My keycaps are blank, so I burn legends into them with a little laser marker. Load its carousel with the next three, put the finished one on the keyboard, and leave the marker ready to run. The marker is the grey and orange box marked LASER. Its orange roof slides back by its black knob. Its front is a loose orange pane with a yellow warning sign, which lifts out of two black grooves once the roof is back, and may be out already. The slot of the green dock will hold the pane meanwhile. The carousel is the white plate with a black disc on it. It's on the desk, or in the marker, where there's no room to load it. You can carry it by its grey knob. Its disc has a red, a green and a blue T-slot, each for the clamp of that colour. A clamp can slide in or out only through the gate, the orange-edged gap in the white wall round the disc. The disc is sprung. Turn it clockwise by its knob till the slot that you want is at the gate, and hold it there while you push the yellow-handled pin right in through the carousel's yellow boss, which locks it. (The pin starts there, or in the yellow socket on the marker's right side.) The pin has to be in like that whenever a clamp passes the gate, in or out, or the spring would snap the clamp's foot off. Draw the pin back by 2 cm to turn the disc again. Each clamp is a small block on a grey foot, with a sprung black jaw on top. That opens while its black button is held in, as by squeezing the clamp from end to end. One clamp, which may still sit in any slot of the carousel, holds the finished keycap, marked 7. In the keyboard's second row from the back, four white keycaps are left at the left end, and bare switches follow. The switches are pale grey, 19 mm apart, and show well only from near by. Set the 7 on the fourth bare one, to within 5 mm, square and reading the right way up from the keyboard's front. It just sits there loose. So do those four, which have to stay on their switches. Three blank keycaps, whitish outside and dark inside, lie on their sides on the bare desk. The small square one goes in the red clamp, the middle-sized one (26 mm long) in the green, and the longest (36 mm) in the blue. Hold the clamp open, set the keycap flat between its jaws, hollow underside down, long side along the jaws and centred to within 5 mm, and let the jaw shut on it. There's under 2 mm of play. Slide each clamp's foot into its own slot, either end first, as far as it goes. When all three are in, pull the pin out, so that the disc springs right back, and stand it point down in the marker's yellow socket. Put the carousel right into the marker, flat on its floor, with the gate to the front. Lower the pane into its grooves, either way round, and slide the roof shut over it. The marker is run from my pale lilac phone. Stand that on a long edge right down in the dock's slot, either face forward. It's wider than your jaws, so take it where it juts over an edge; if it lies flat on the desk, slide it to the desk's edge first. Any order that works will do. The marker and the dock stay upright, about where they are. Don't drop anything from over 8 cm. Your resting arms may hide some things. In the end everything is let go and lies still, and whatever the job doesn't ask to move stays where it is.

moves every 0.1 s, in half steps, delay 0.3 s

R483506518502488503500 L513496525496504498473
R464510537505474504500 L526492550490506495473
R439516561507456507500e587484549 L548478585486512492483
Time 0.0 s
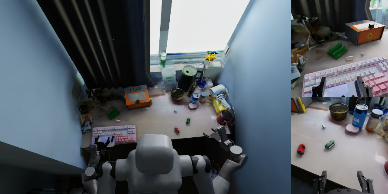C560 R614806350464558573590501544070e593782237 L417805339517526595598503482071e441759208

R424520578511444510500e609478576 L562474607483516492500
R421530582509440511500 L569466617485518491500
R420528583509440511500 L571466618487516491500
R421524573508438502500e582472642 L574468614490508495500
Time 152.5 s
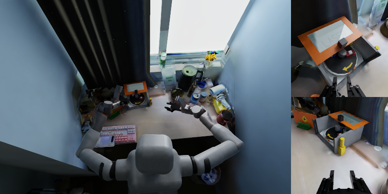C560 R538807406420543542547500588035e628751311 L458801416548568556585480451020e398768304

L387524455478534537500
L395522457480532536500
L422518466486524527500
L446512477490516518500
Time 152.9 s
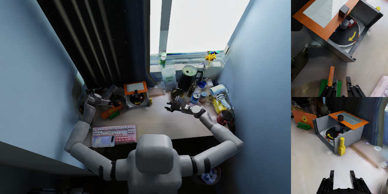C560 R538807406420543542547500588035e628751311 L438804407546585527570485430020e390748309

L474508488494508509500
L489504497
hold
L499504498
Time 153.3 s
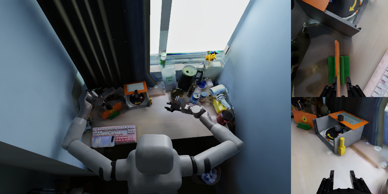C560 R538807406420543542547500588035e628751311 L424807401534593513560489421020e390740311

L499504498
L499504498
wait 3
L494516506495498496500
L490528511487498491500
L492536505489498493500
L497534502
L501534497
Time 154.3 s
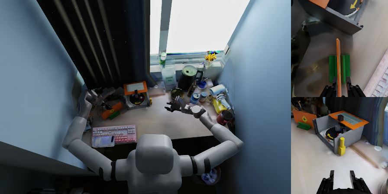C560 R538807406420543542547500588035e628751311 L423809402535593510559486421020e391740313

L504532495e500494500
L503518498e498490501
L496506498
L498498501500498500480
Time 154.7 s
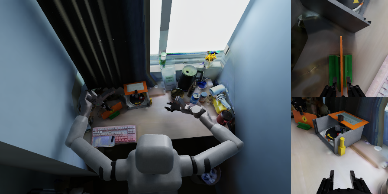C560 R538807406420543542547500588035e628751311 L423816402537592507560482422020e393742316

L498498501500498500480
L501498502502500499490
hold
hold
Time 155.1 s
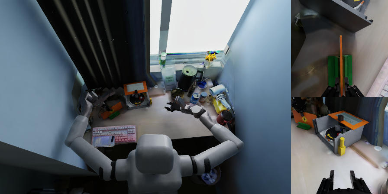C560 R538807406420543542547500588035e628751311 L423818401537593507560482422007e393741316

hold
L499478503
L498460504
R476502492501510502509 L505444497503506501497
R452504483505522504509 L513440487505514504497
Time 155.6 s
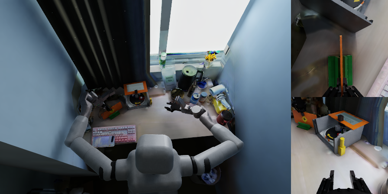C560 R538807406420543542547500588035e628751311 L423817401537592507560482422004e393740316

R412510461507532507506 L536430471510528505497e480454479
R391516450509542511500 L553420460513540506496e479450473
R373518436508542514500 L570428473514540508496
R367518434507542515500e422618504 L583442493513534506497
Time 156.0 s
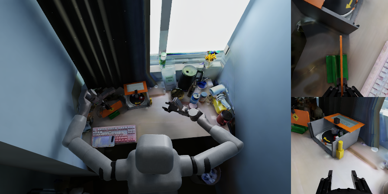C560 R533807406426540554558497581043e627754310 L425806400537593507554484418004e391736314

R376516441507540515500e398630500 L600460513510528505497
R385514444505538516500 L609470527508524505496
R415514459502526511500 L613476541507520503497e556472567
R436512469501516506500 L606480549506514501497e566470567
